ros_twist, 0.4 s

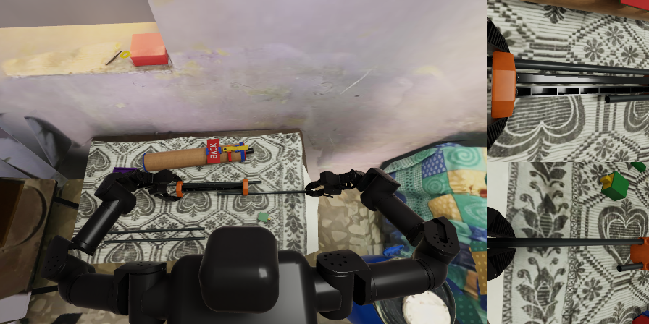R 344 -307 31, 0 61 -79, 100 -1 -1, 12. L 376 263 31, 0 -54 -84, -100 1 -1, 68. Camera 72 -13 1153, 35 -1 -94, -4 -100 -1

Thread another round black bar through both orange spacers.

right_twist: {linear: {x: 0.001, y: 0.163, z: -0.002}, angular: {x: 0.01, y: -0.01, z: 0.01}}
right_gripper: {position: 0.000}
left_twist: {linear: {x: 0.000, y: 0.046, z: 0.000}, angular: {x: 0.00, y: 0.00, z: 0.00}}
left_gripper: {position: 0.052}
